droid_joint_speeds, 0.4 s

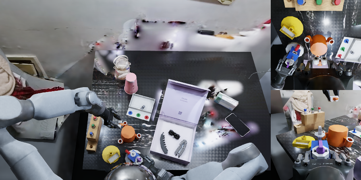R joints -10 44 -109 114 41 25 44, 278 -5 39, 58 72 -39, 78 -62 0, 48. L joints -54 -50 120 -105 112 -7 -34, 416 76 177, -4 -49 -87, 100 -10 1, 42. Camera -31 -5 1344, 49 0 -87, 3 -100 1

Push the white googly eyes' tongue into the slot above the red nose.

[0.00, 0.00, 0.00, 0.00, 0.00, 0.00, 0.00, 0.96, 0.21, -0.11, -0.03, 0.02, 0.33, 0.26, -0.03, 1.00]
